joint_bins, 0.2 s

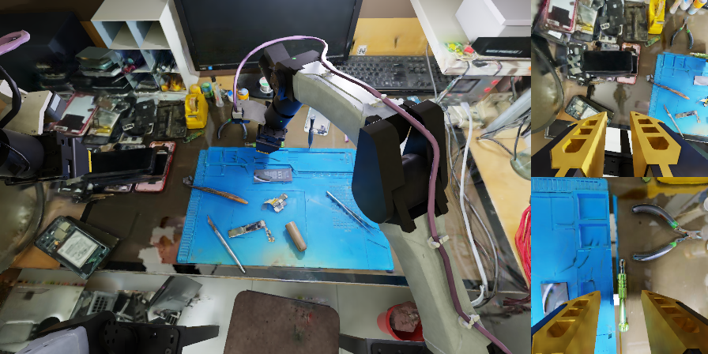R joints 29 149 134 -59 -20 -59, 466 48 36, 6 42 -90, 100 -1 6, 47. L joints 16 70 69 -65 3 6, 264 340 214, 41 7 -91, 17 -99 0, 25. Camera 61 -6 552, 49 6 -87, 6 -100 -4

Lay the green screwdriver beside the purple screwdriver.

128 128 130 129 128 128 129 128 128 128 128 128 128 70
